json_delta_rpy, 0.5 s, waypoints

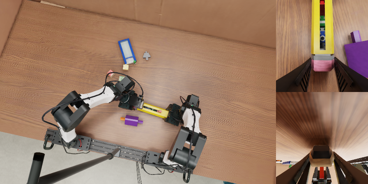R 240 -210 23, 5 50 -86, -99 11 1, 50. L 259 -30 21, -7 -50 -86, -99 11 1, 50. Camera 55 -100 1172, 23 5 -97, 21 -98 0

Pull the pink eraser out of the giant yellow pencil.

{"right": {"grip": 0.44}, "left": {"position": {"x": 3.8, "y": 31.2, "z": 1.3}, "rotation": {"roll": 0.6, "pitch": -0.1, "yaw": 0.6}, "grip": 0.44}}
